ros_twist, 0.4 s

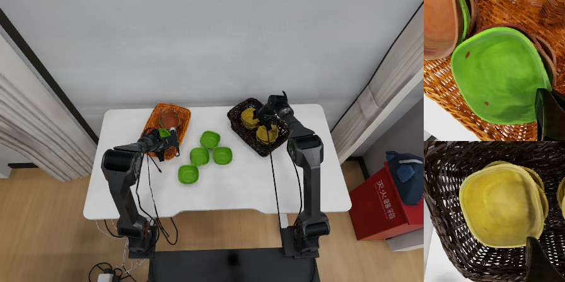R 512 -175 132, 25 21 -95, -86 -40 -31, 27. L 390 276 103, 40 8 -91, -88 -26 -41, 2. Camera -188 31 1152, 50 1 -87, 0 -100 -1

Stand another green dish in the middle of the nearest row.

right_twist: {linear: {x: 0.000, y: 0.000, z: 0.000}, angular: {x: 0.00, y: 0.00, z: 0.00}}
right_gripper: {position: 0.027}
left_twist: {linear: {x: -0.009, y: -0.002, z: 0.038}, angular: {x: 0.00, y: 0.00, z: 0.00}}
left_gripper: {position: 0.000}
